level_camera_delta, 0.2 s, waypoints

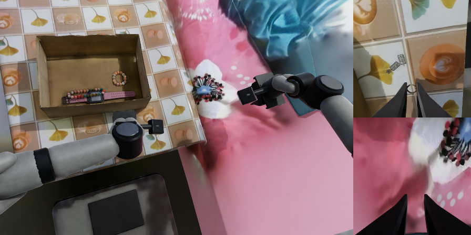R 434 623 262, -1 100 0, -34 0 94, 21. L 40 749 151, 5 100 4, 12 3 -99, 11. Camera 798, 26 93 27, 96 -27 0

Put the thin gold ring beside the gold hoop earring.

R500500500500500500500 L458498491503508499495
